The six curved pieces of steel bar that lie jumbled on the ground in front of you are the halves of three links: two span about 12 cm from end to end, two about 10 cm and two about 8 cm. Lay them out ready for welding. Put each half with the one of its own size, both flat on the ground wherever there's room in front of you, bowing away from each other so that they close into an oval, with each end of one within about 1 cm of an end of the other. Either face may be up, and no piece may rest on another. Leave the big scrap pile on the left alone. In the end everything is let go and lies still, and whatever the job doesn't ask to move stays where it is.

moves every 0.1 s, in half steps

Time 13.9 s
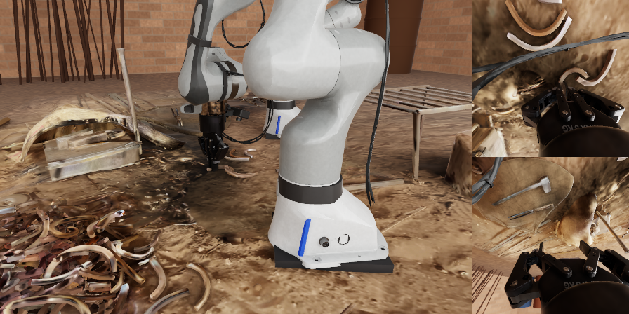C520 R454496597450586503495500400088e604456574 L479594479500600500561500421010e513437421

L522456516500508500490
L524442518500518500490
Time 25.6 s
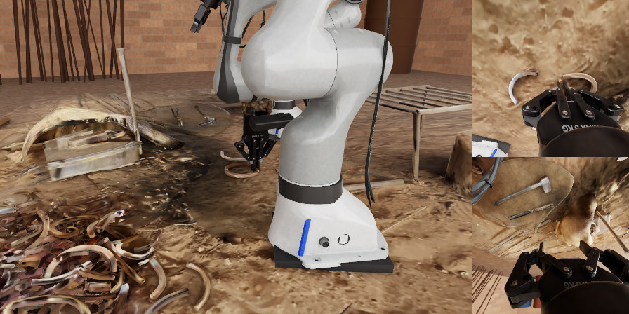C520 R454496597450586503495500400088e604456574 L510594476500600502408500460009e522434417

L500506496
L500502498
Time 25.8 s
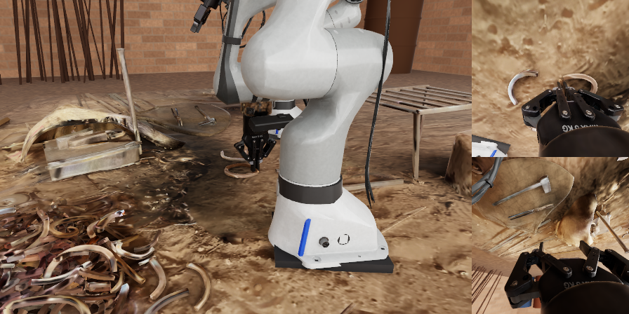C520 R454496597450586503495500400088e604456574 L510595476500600502408500460009e522434417

L500502498
hold
L500502500
L500502502
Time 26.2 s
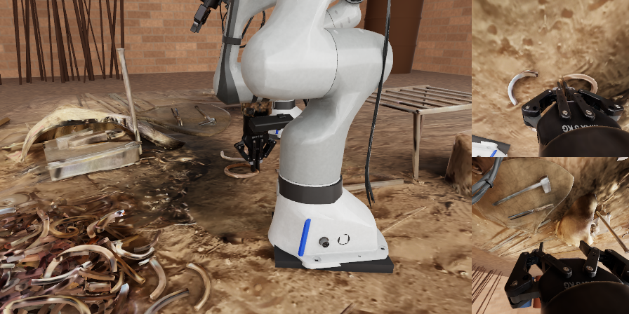C520 R454496597450586503495500400088e604456574 L510595476500600502408500460009e522434417

hold
hold
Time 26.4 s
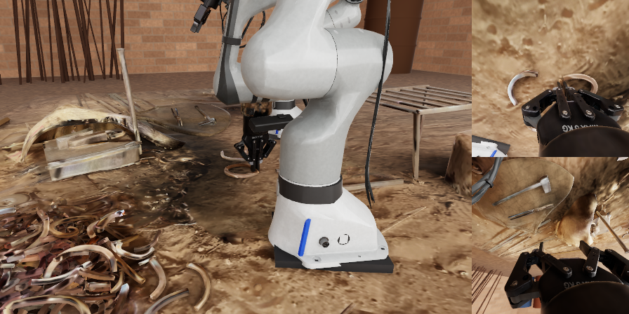C520 R454496597450586503495500400088e604456574 L510595476500600502408500460009e522434417

L500500502500500500518
L500500502500500500518
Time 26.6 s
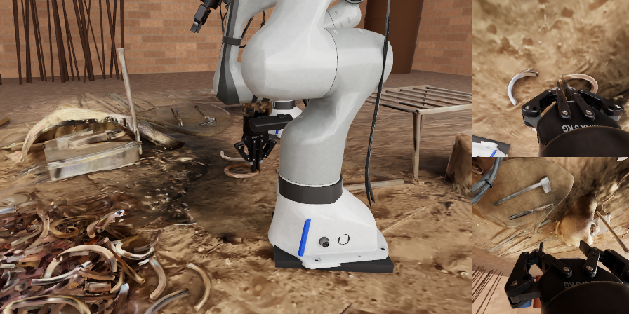C520 R454496597450586503495500400088e604456574 L510595476500600502408500460009e522434417

L500500500500500500517
L500500500500500500507
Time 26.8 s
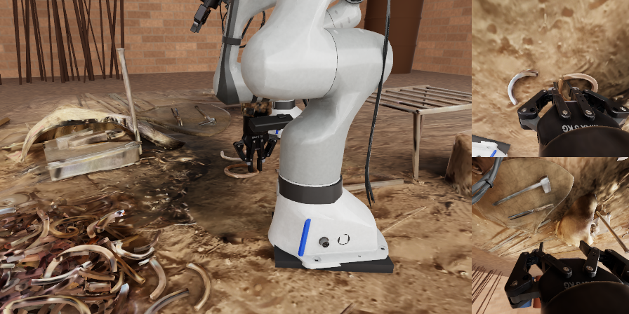C520 R454496597450586503495500400088e604456574 L510595476500600502408500460027e522434417

hold
hold
L500486500
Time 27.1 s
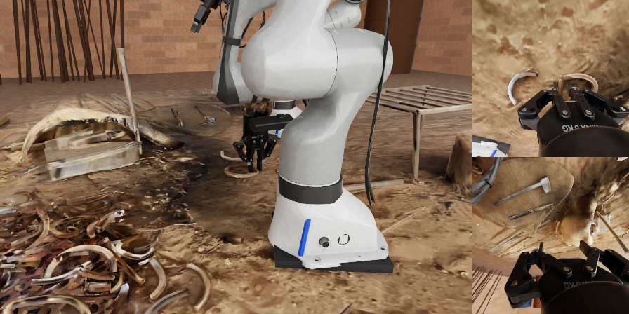C520 R454496597450586503495500400088e604456574 L510595476500600502408500460026e522434418

L500470500
L490452510500482500500
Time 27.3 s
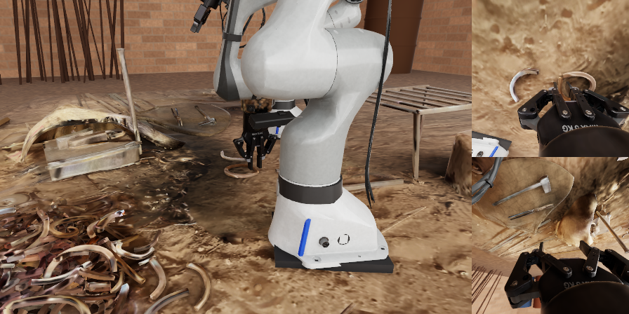C520 R454496597450586503495500400088e604456574 L510591477499600502409500458026e523433414

L480446522498464498500
L463458543498442498505
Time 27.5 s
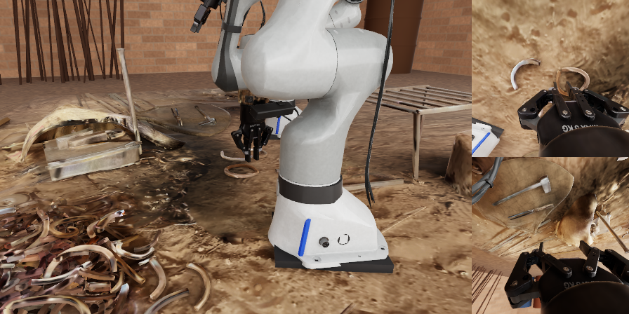C520 R454496597450586503495500400088e604456574 L507586480499600502418501443027e524431410

L455468557498426498505
L451480563498422500505
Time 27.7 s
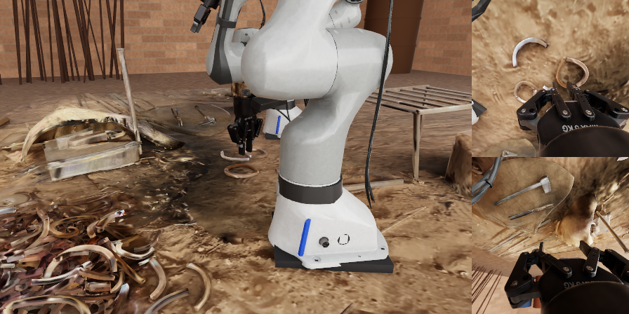C520 R454496597450586503495500400088e604456574 L503583484500600502432501426031e523431410

L451486563496422498500
L455490559496428498500
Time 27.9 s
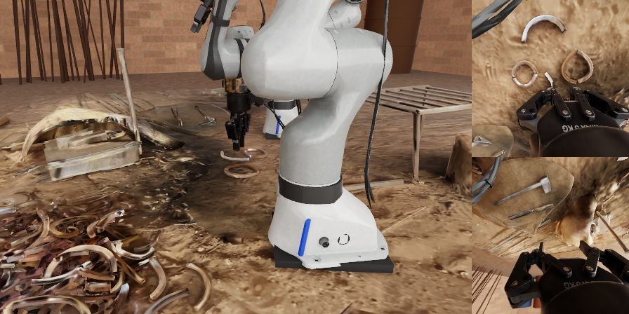C520 R454496597450586503495500400088e604456574 L497581492500600501463501407032e521433414

L459492555498434498500
L473496537498454500500
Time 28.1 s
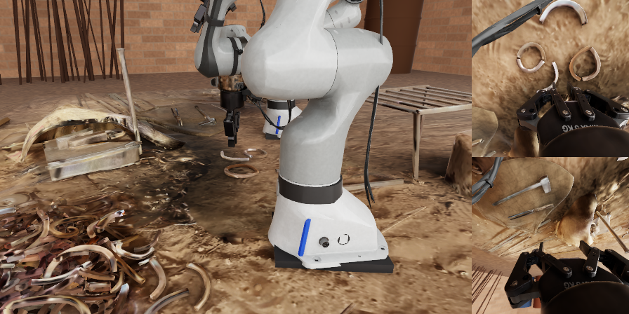C520 R454496597450586503495500400088e604456574 L493581498500600500484500401032e520435418

L484498524500472500500
L494498508500488498500
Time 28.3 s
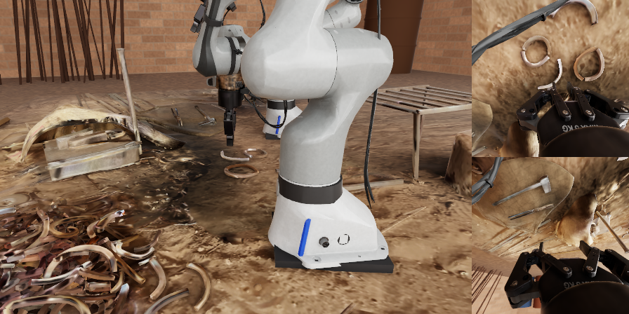C520 R454496597450586503495500400088e604456574 L491581499500600500491500400032e519435419

hold
hold
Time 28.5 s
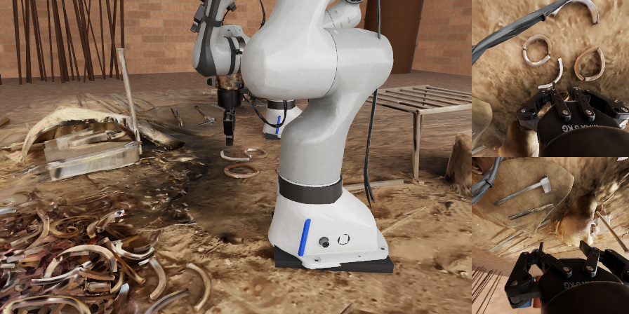C520 R454496597450586503495500400088e604456574 L491581500500600500493500400032e519435419

hold
hold
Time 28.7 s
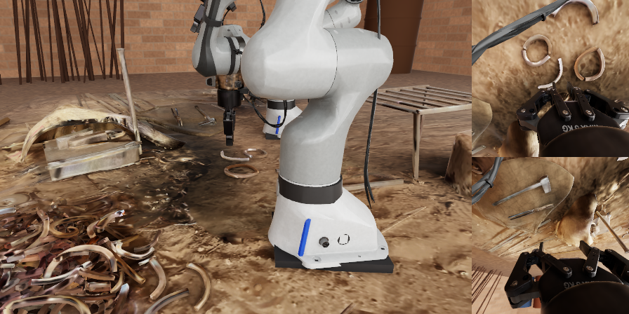C520 R454496597450586503495500400088e604456574 L491581500500600500493500400032e519435419

L510514498
L516528498
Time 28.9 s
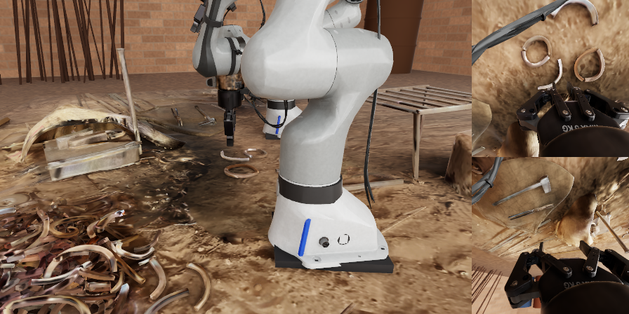C520 R454496597450586503495500400088e604456574 L492582499501600500492500400032e519436420

L520544498
L518550500500502502500
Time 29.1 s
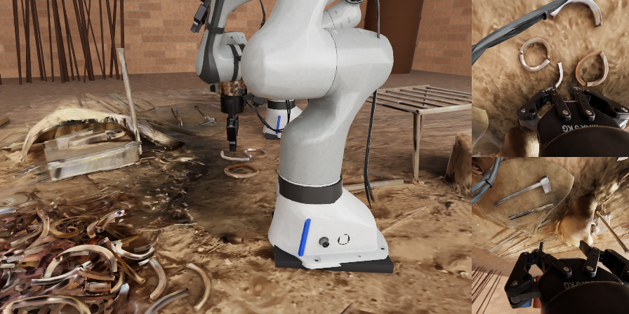C520 R454496597450586503495500400088e604456574 L494587499501600500492500400032e519437423

L510540502
L504532502
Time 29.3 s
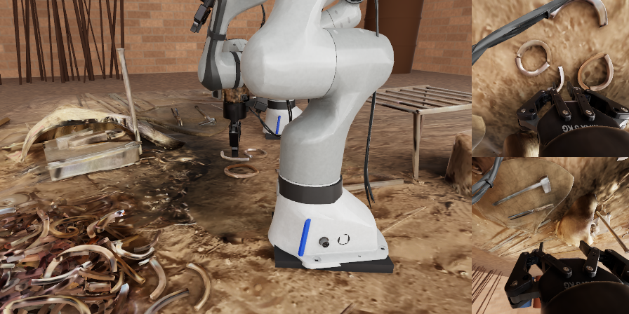C520 R454496597450586503495500400088e604456574 L495591499500600500491500400032e518439426

L496522502
L498518502
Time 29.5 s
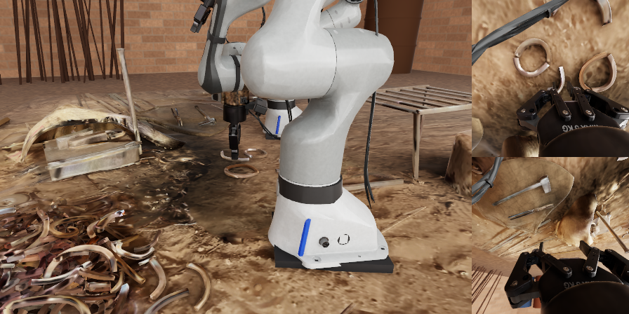C520 R454496597450586503495500400088e604456574 L495593499500600500491500400032e518440428

L498514502
L498510502
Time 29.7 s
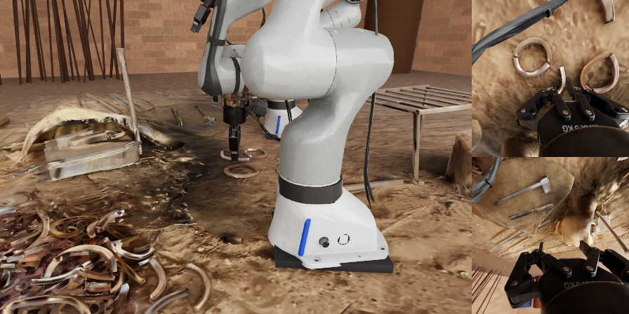C520 R454496597450586503495500400088e604456574 L495594499500600500491500400032e517441429

L500508502
L500508502
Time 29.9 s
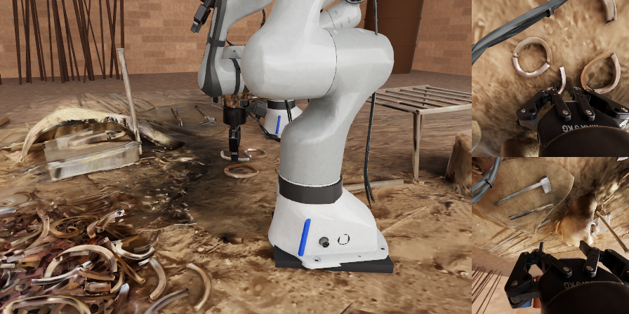C520 R454496597450586503495500400088e604456574 L495594499500600500491500400032e517441429

L500504502
hold
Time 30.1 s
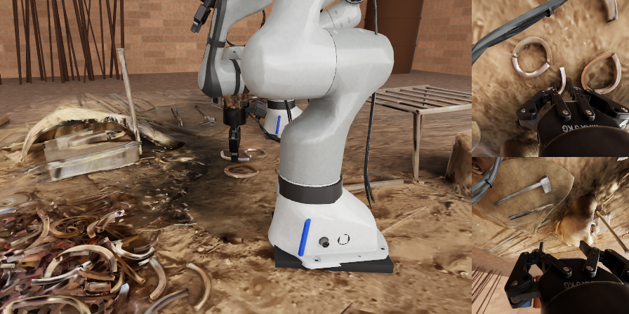C520 R454496597450586503495500400088e604456574 L495595499500600500491500400032e517441430

L500500502500500500468
L500502500500500500468
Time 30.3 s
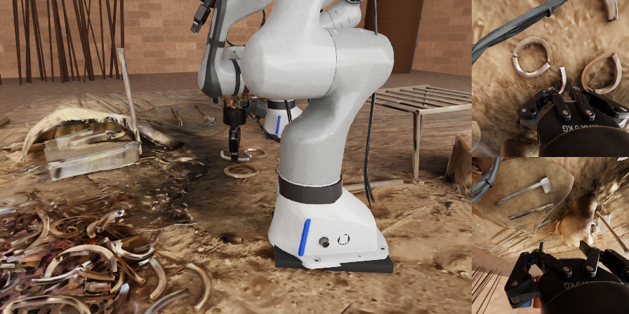C520 R454496597450586503495500400088e604456574 L495595499500600500491500400024e517441430

L500502500500500500472
L500502500500500500481
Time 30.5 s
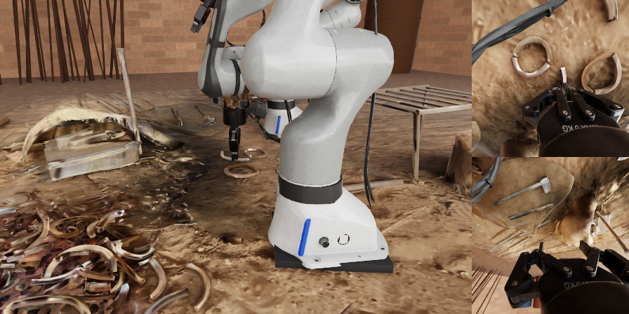C520 R454496597450586503495500400088e604456574 L495595499500600500491500400009e517441430

L500500500500500500491
L500500500500500500492
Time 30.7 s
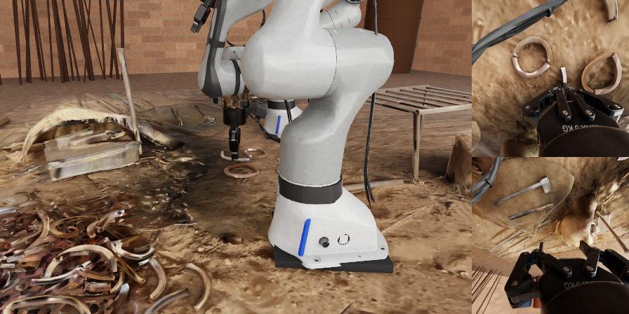C520 R454496597450586503495500400088e604456574 L495595499500600500491500400008e517441430

L500500500500500500493
L500484500500500500493
L500466500
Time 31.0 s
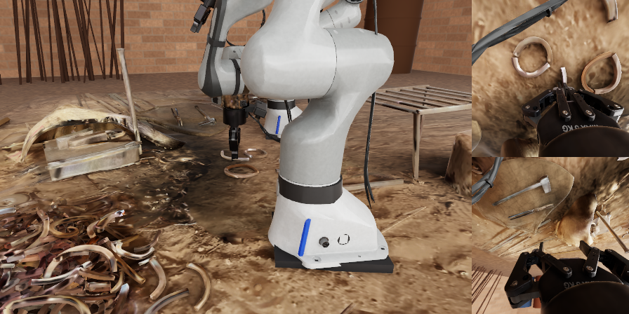C520 R454496597450586503495500400088e604456574 L495594499500600500491500400008e518440429

L520452488500526500493
L541452473500550502493
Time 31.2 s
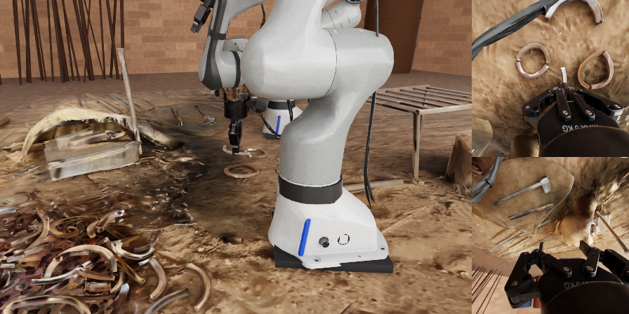C520 R454496597450586503495500400088e604456574 L498589498500600500478500402008e519438424

L559470461500572502493
L561480459498586504493
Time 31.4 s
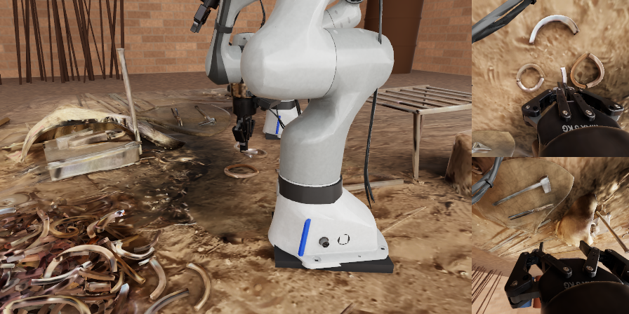C520 R454496597450586503495500400088e604456574 L502586495499600500458499409008e521435420

L555490465500588504493
L545494471502588504493
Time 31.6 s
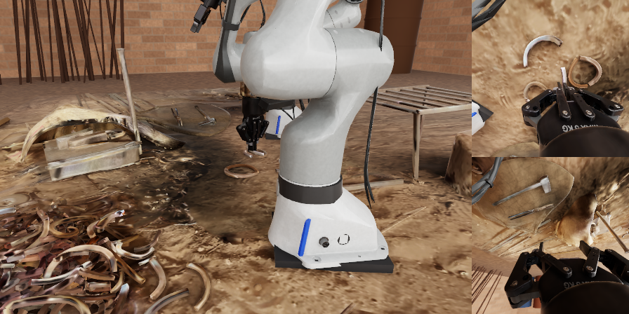C520 R454496597450586503495500400088e604456574 L510585491497600500425498434008e523433416

L541504473502574502493
L543512471500558502493
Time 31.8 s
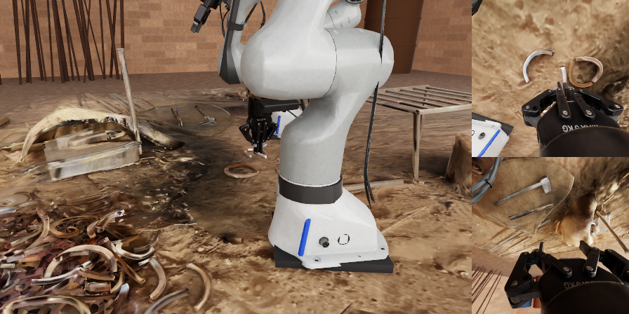C520 R454496597450586503495500400088e604456574 L514586488497600501410497456008e524433414

L538514477502530502493
L530514481502508500493
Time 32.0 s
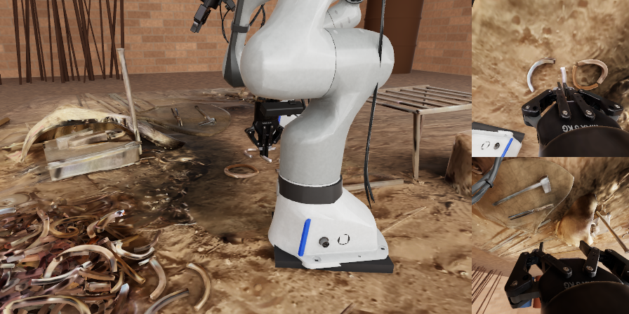C520 R454496597450586503495500400088e604456574 L518587487497600501407497463008e525433414

L514506490
L504502496
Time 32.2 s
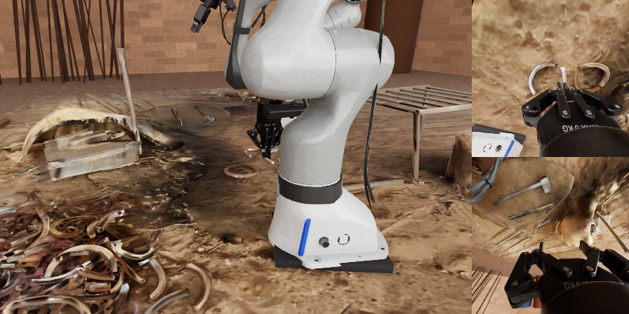C520 R454496597450586503495500400088e604456574 L519588485497600502407498463008e525433414

hold
hold
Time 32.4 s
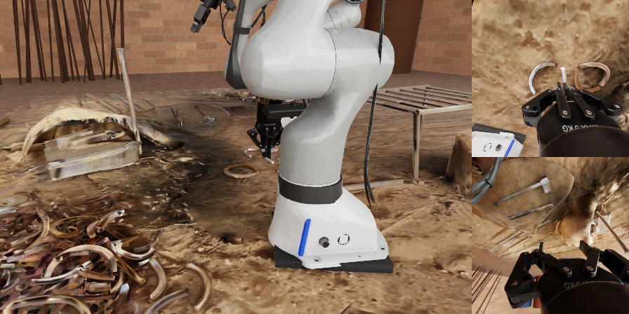C520 R454496597450586503495500400088e604456574 L519588485497600502407498463008e525433415

hold
L500512500
L500524500
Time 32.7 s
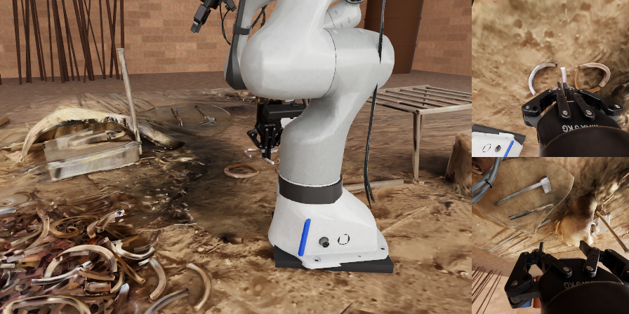C520 R454496597450586503495500400088e604456574 L519589485497600502407498463008e525433416

L500528500
L500522502
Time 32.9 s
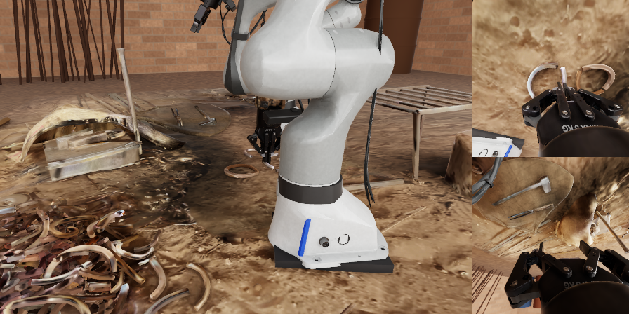C520 R454496597450586503495500400088e604456574 L519593485497600502407498463008e524435419

L500512502
L502510502
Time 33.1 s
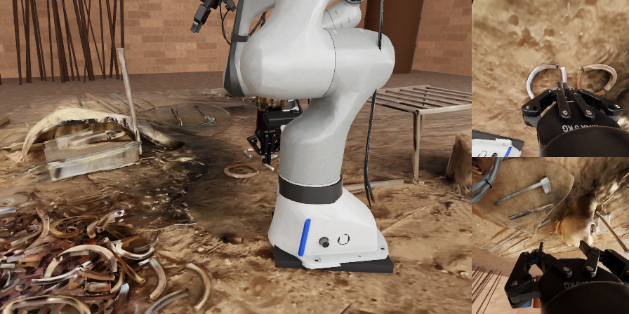C520 R454496597450586503495500400088e604456574 L520594485497600502407498463008e524435420

L504508500
L506504500
